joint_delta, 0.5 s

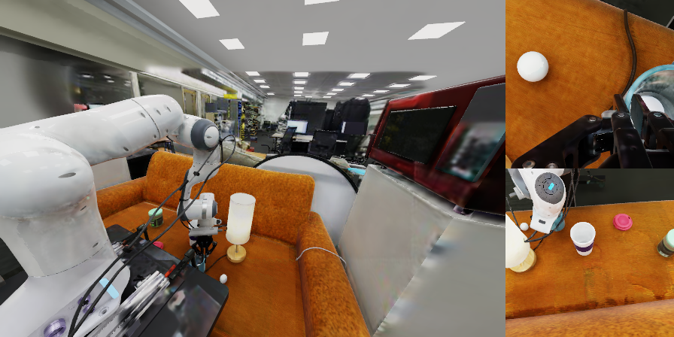R joints -7 68 4 -112 -42 147 7, 345 -51 85, -44 -29 -85, -50 86 -4, 11. Camera -65 -427 817, 87 33 -35, 39 -92 10

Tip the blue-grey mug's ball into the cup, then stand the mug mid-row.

R504422513441525466544489
